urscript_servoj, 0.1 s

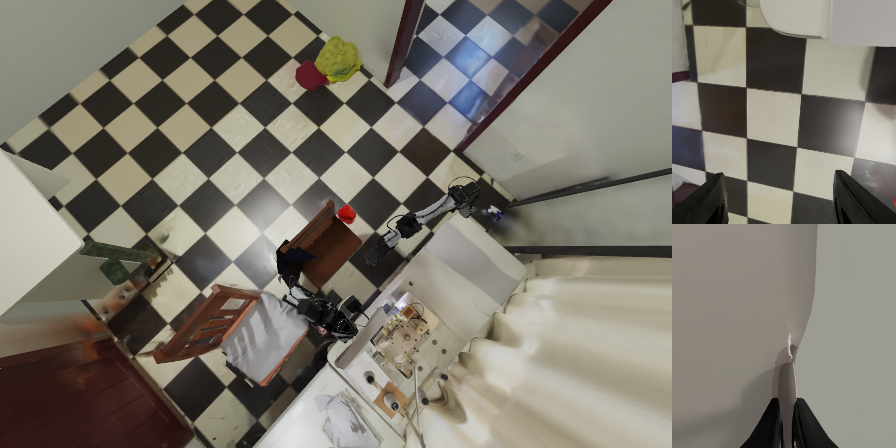R joints 13 64 122 -4 -8 -98, 118 -179 802, 54 26 80, -82 -4 56, 9. L joints 75 101 105 -76 0 72, 102 602 236, 8 30 -95, 7 -95 -30, 53. Camera 7 -146 1779, -16 16 -97, 71 70 0
servoj([0.2240, 1.1211, 2.1289, -0.0612, -0.1332, -1.7135]) # right
rq_move(233) # right
servoj([1.3027, 1.7606, 1.8317, -1.3222, 0.0007, 1.2502]) # left
rq_move(118) # left

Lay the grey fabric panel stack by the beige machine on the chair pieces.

servoj([0.1049, 1.1212, 2.0711, -0.0138, -0.1522, -1.6758]) # right
rq_move(255) # right
